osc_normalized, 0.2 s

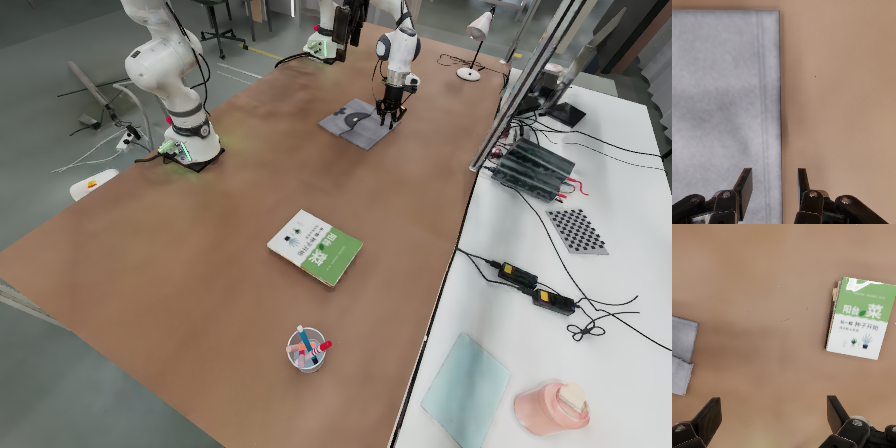R 546 -447 485, -4 -1 -100, 11 -99 0, 87. L 573 -8 51, 7 -17 -98, 98 -18 10, 41. Camera 834 -1101 777, -23 55 -80, 89 46 7

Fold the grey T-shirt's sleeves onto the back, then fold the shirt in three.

[0.000, 0.000, 0.000, 0.000, 0.000, 0.000, -1.00, 0.008, -0.005, -0.020, 0.000, -0.023, -0.008, 0.08]
